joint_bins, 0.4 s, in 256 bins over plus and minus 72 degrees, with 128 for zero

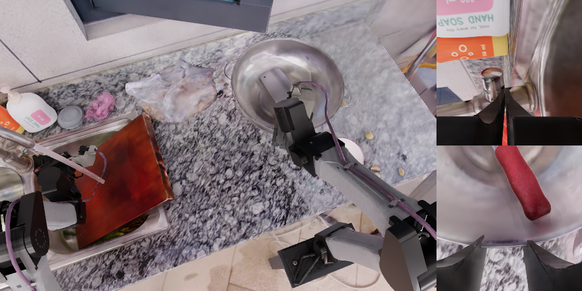R joints 6 75 44 -21 23 26, 320 -328 94, 61 -32 -72, -46 -89 0, 40. L joints -2 136 54 72 -17 87, 529 373 24, 95 25 -17, -17 -4 -99, 1. Camera 46 -25 859, 37 -13 -92, -34 -94 0

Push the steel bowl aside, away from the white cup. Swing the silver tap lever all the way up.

121 141 139 132 124 123 115 128 123 128 128 126 129 5
